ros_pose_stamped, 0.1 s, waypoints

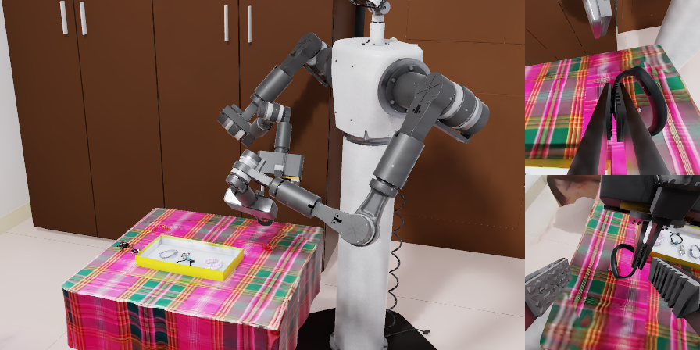R 348 40 164, 34 56 -75, 90 -43 8, 79. L 405 49 117, -45 -61 -64, -74 66 -11, 3. Camera 989 1678 878, -32 -88 -34, -94 34 0
right_pose: {position: {x: 0.3480, y: 0.0396, z: 0.1641}, orientation: {x: -0.784, y: -0.512, z: -0.316, w: 0.153}}
right_gripper: {position: 0.0791}
left_pose: {position: {x: 0.4053, y: 0.0486, z: 0.1171}, orientation: {x: 0.348, y: -0.838, z: 0.217, w: 0.361}}
left_gripper: {position: 0.0035}

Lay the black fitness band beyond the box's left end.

right_pose: {position: {x: 0.3478, y: 0.0333, z: 0.1721}, orientation: {x: -0.786, y: -0.512, z: -0.315, w: 0.147}}
right_gripper: {position: 0.0799}
left_pose: {position: {x: 0.4047, y: 0.0484, z: 0.1178}, orientation: {x: 0.348, y: -0.838, z: 0.217, w: 0.361}}
left_gripper: {position: 0.0000}
